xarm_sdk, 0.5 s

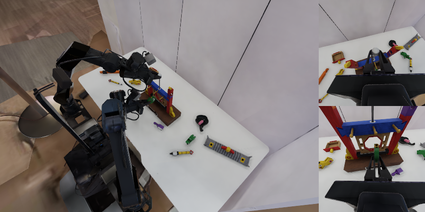R 348 -1 128, 95 -14 -28, -15 -99 0, 10. L 423 -2 282, 82 -26 -51, -29 -96 1, 18. Camera 30 -471 900, 37 43 -82, 76 -65 0
right.set_servo_cartesian([347.8, -1.2, 128.0, 179.5, -73.7, -7.8])
right.set_gripper_position(88)
left.set_servo_cartesian([422.8, -1.9, 282.5, 179.4, -59.5, -16.5])
left.set_gripper_position(162)

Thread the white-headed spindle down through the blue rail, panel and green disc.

right.set_servo_cartesian([372.7, -1.0, 110.1, 195.3, -82.2, -24.1])
right.set_gripper_position(0)
left.set_gripper_position(0)
